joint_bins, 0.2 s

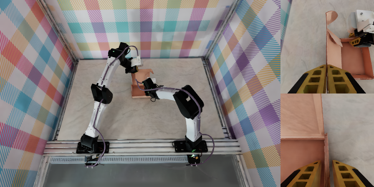R joints 37 114 67 -10 20 28, 408 -75 29, 61 3 -80, 5 -100 1, 17. L joints -21 152 166 -81 32 62, 495 26 162, 11 -60 -79, -99 -5 -11, 1. Camera -162 0 963, 50 0 -86, -1 -100 -1

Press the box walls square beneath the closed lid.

129 123 126 127 128 127 71 128 128 128 128 128 128 0
